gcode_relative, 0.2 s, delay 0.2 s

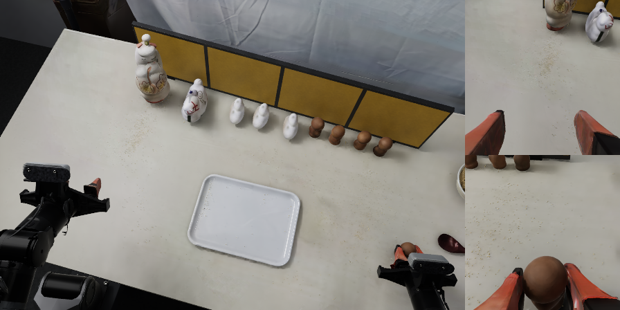R 289 -391 53, 85 14 -51, 16 -99 -1, 36. L 199 330 228, 74 14 -66, 17 -99 -2, 57. Camera -8 -48 985, 42 11 -90, 26 -97 0

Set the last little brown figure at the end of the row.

T1 G91 G1 X0.8 Y0.2 Z8.6 A0.1 B0.1 C0.1 S30.4
T2 G91 G1 X0.0 Y0.0 Z0.0 A0.0 B0.0 C0.0 S57.5
